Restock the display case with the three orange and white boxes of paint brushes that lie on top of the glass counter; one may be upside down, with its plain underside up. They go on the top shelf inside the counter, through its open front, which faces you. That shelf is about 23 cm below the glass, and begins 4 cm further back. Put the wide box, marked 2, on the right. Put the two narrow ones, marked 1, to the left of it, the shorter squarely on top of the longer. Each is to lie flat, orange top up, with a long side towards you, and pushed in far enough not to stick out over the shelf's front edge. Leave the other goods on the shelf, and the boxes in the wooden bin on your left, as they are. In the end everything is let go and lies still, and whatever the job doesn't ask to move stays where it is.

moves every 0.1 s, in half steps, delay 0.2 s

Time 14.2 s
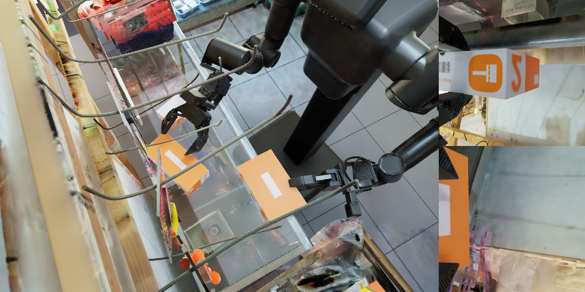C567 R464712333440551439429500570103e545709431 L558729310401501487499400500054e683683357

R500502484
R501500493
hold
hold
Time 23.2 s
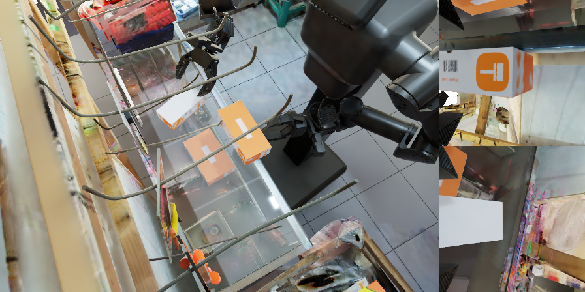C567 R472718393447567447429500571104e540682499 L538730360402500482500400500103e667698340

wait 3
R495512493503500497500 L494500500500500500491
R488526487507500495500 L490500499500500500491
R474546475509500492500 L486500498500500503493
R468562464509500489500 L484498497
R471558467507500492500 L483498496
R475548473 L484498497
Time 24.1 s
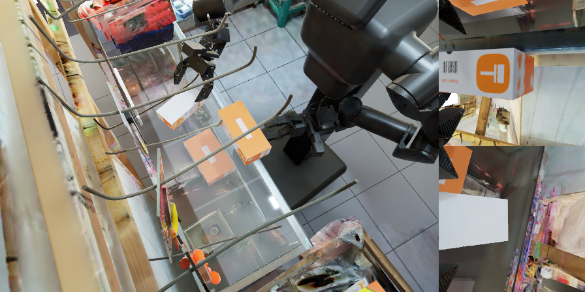C567 R470726390451572451429500571104e534683495 L537731360402500482500400500095e666699340

R483536480500500500494 L484498497
R492528485500500500494 L484498497500498500500
R495512490500500500461 L481498494500498500460
R498502493498500499463 L478498494499498502460
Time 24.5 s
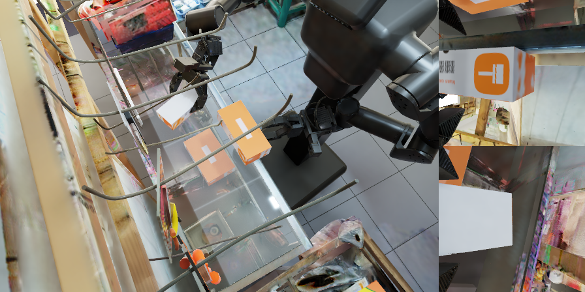C567 R465735386452574453429499571102e529686490 L534731360402500482500400500095e665700340

R498498496499500502471 L484498494499498502460
R498500499500500500482 L491498498500500500472
R500500497500500500482 L496498499500500500482
R500498497500500500482 L497498497499500502482
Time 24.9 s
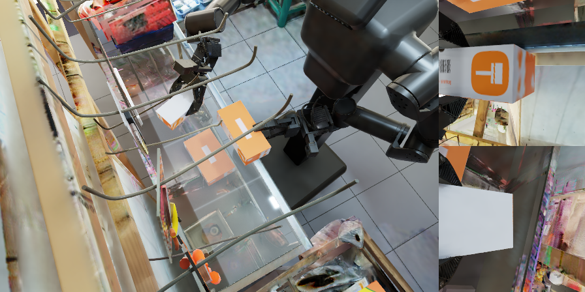C567 R465736386453574453429500570082e528686489 L532731360402500481500400500061e663701341

R500490497 L503488497499500502482
R500482500 L507476495
R498466499 L534478479
R494452498 L560488464
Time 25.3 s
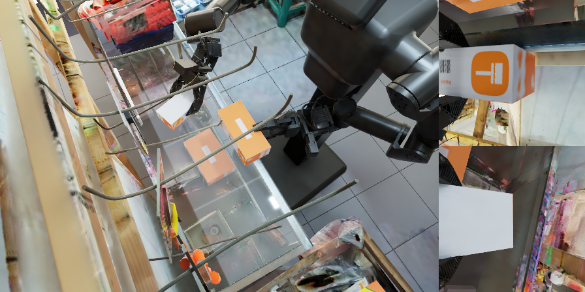C567 R465736386453575453429500571082e528687489 L532730359402501481499400500061e664700340

R490456496e494504492 L581500449500502500490
R490468496e497506492 L591500441
R494480495 L592500439e560422443
R495488496 L592500442498504499490e551420447
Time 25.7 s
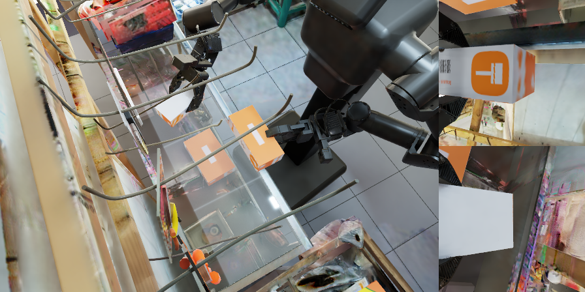C567 R465730386453575453429500570082e527686488 L544729352402500481500400499061e671693332

R497492497 L579502452
R497492497 L564502463
R497492497 L541496477
R497492497 L526496485
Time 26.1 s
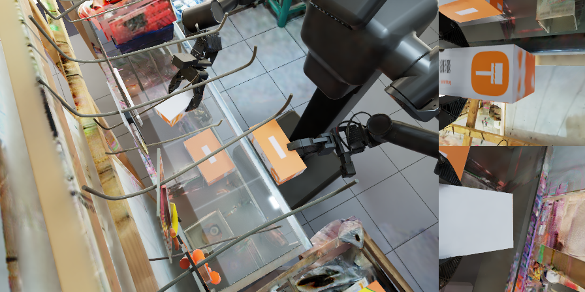C567 R465729386453575453429500570082e527687488 L561729341402501483500400499061e680679321

R498494499 L509494492
R498496499 L501494498
L498492499
L498494499
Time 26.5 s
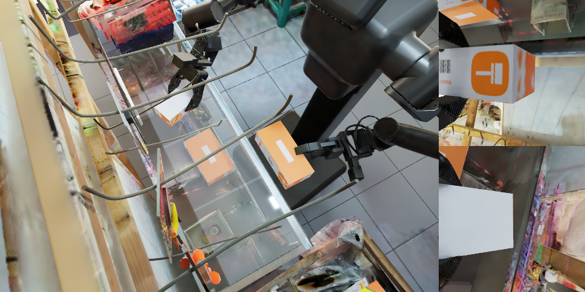C567 R465728386453574453429500570082e527687488 L566730338401501483499400499061e681675317

L498494499
L497494500
L497494500
L497496500
hold
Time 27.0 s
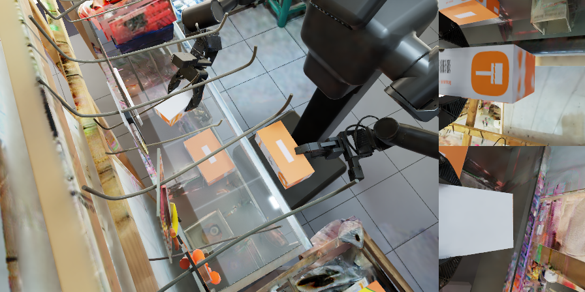C567 R465728386453574453429500570082e527687487 L566729338401501483499400500061e681675317

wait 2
R509500489500494500490 L503514497
R520500480500490500490 L502526494
R542498457500478500490 L506562487
R559498438500468500490 L507586480
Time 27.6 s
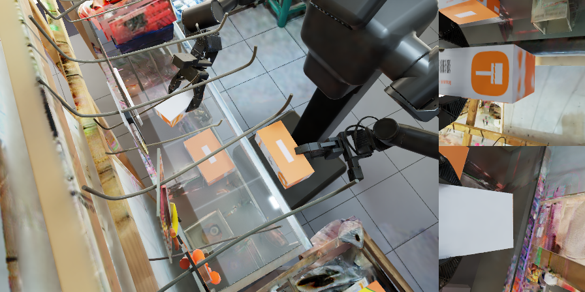C567 R466728384454574451428500569082e526687487 L566731338401500483500400499061e681676318

R576496418500458503490 L508614472
R584494409500454503490 L505622470
R591494404500452500490 L481620457
R588492404499452502490 L455610448e442572537
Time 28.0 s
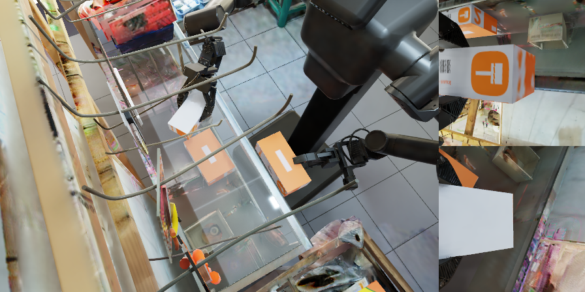C567 R479728371467574442413500549082e521687482 L568750335401500484500400499061e677683322

R590494406499454502490 L431588443e431568531
R593496408500456500490 L422574438
R596498411500458500490 L420556446498498499490
R593498414500460503490 L424546453500500497490
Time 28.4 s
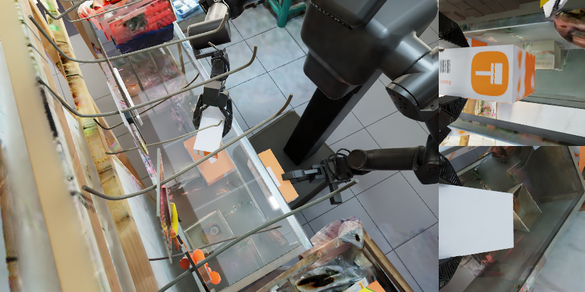C567 R498728352488574434402500518082e512688470 L560771326401501484499400499061e666696328

R595502421500464503490 L435542468502500494490
R595502424500466500490 L442540469502500494490
R597506428500466500490 L462530483
R596506429499468502490 L482524490
